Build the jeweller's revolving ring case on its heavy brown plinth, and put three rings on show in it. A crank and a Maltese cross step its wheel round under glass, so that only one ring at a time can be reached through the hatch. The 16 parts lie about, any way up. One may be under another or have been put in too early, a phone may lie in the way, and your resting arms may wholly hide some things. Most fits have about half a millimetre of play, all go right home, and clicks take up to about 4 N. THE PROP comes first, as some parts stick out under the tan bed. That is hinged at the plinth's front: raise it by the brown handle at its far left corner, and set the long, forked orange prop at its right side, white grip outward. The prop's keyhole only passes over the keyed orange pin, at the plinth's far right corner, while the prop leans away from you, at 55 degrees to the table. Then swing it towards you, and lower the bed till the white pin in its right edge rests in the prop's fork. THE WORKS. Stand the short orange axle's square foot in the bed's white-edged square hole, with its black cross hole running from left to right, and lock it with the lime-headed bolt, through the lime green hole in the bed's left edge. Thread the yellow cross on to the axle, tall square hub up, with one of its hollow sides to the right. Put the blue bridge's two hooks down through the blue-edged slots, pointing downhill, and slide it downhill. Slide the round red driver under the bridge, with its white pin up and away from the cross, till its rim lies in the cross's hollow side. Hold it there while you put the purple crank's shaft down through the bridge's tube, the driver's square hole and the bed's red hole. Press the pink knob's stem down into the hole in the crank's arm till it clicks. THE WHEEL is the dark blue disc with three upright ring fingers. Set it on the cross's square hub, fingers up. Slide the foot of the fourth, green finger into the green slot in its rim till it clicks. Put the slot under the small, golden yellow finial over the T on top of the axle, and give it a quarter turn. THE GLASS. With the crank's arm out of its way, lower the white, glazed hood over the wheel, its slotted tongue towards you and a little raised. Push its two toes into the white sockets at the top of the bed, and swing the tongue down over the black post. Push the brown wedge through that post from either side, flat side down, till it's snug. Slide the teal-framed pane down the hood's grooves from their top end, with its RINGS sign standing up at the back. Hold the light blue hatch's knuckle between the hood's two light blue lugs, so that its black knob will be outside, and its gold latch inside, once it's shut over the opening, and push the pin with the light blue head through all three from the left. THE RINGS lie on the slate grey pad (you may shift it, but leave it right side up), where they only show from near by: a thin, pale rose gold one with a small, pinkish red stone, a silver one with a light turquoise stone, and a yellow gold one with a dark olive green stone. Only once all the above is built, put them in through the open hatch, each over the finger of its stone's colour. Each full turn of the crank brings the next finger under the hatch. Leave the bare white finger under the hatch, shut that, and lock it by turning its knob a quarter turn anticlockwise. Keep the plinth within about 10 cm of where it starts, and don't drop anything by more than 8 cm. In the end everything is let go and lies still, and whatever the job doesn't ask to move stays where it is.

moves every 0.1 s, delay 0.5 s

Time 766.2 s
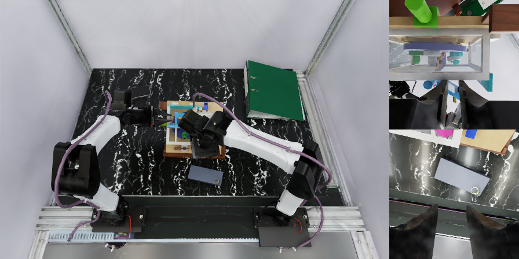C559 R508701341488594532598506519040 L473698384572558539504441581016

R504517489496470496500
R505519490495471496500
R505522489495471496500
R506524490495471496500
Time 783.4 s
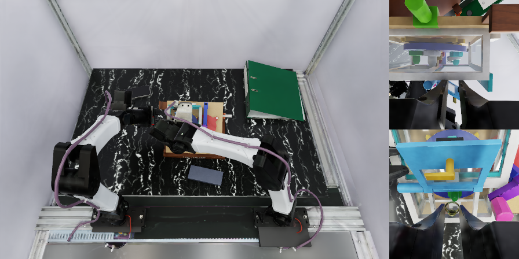C559 R489705366504563577600502494020 L473698384572558539504441581016

R503511504
R503510503
R501506503
R500502501
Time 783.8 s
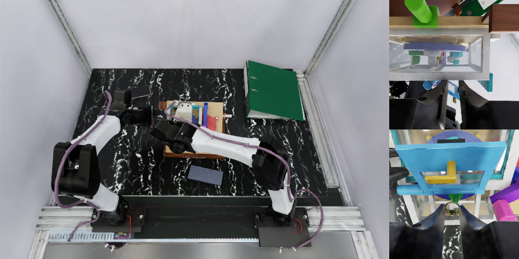C559 R489706367504563577600502494020 L473698384572558539504441581016

hold
hold
hold
hold
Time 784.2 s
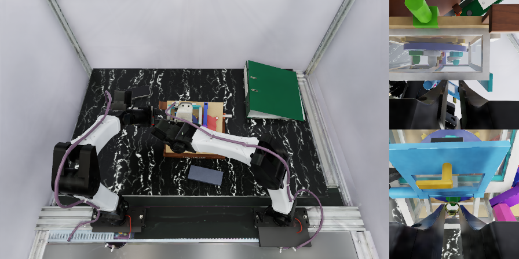C559 R490709368504564577600501494020 L473698384572558539504441581016

hold
hold
R501500500
R502501500
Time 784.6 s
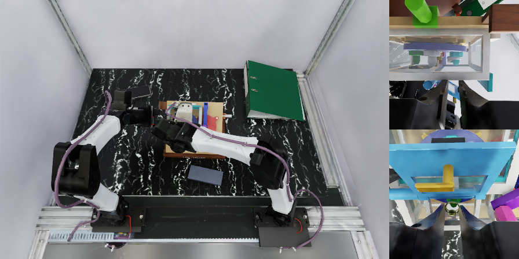C559 R489709368504564577600501494020 L473698384572558539504441581016

R502501500500499499500
R501500501
R500498502
R499499502
R499499502
R499499503
R499500503
R500500503
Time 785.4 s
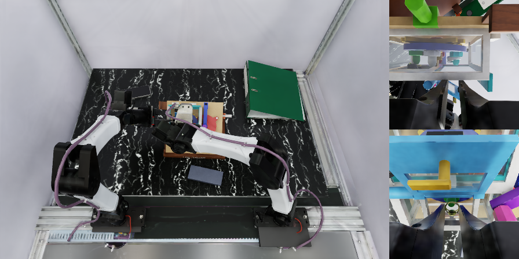C559 R490710368505564576600499495020 L473698384572558539504441581016

R500500502
hold
hold
R499499501
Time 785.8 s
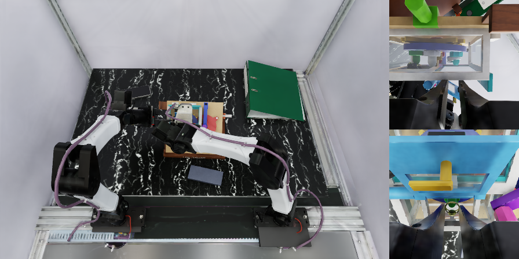C559 R490711368504564576600499495020 L473698384572558539504441581016

hold
hold
R500499501
R500500502
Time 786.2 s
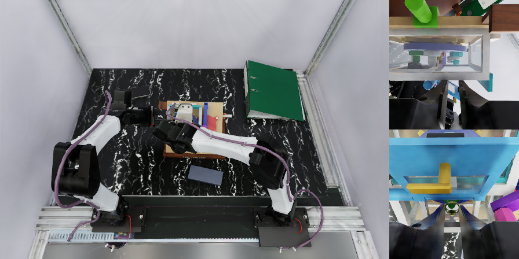C559 R490711368504564577600499495020 L473698384572558539504441581016

R500501502
R499501502
R499502502
R499503502
R499504502500500501500
R500504502
R500504502
R500502501
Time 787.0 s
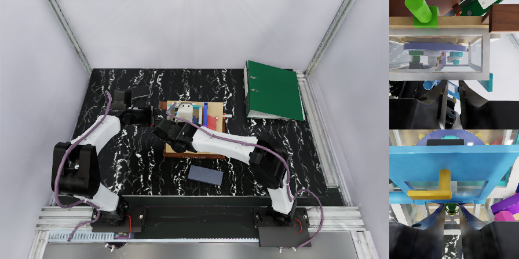C559 R490711369504564577600500495020 L473698384572558539504441581016

hold
hold
hold
hold
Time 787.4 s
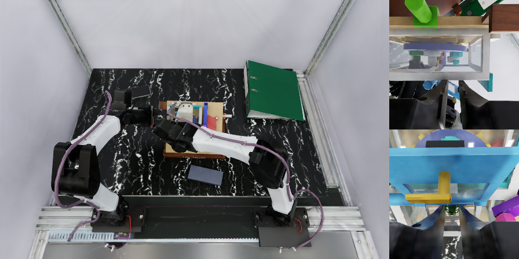C559 R490711370503564577600501495020 L473698384572558539504441581016

hold
R500501500
R500502500
hold
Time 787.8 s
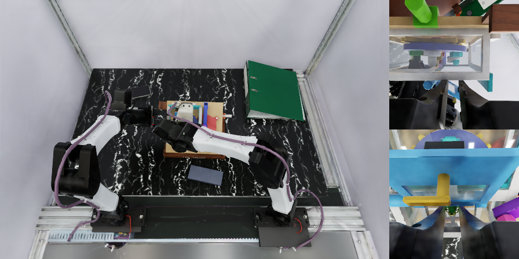C559 R490712370503564577600501495020 L473698384572558539504441581016

R500502500500500499500
R500502500
R500502500
R499502500
R499502500
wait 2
R499498500
R499497500
R500497500
